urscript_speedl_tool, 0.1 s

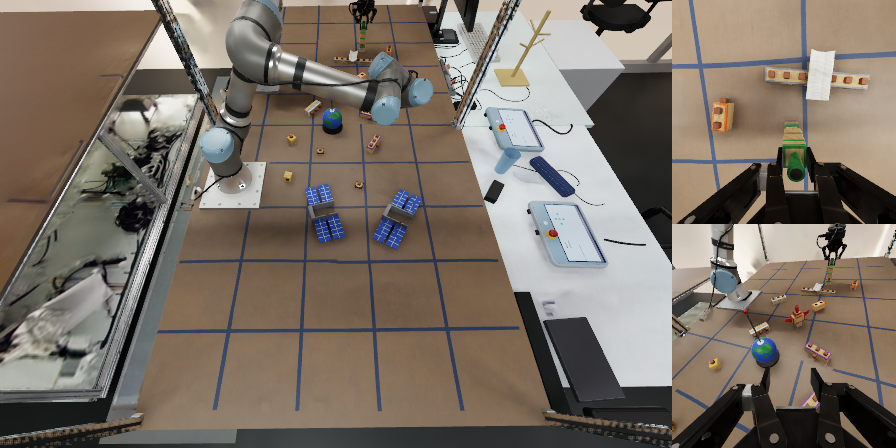R 142 746 976, -35 63 69, 93 14 34, 56. L 147 859 1768, 1 100 1, -100 1 2, 31. Camera 991, -1 87 49, 100 1 0

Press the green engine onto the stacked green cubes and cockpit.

speedl(in_tool([0.000, 0.000, 0.000, 0.00, 0.00, 0.00]), a=5) # right
rq_move(93) # right
speedl(in_tool([-0.003, -0.003, 0.003, 0.00, 0.00, 0.00]), a=5) # left
rq_move(254) # left
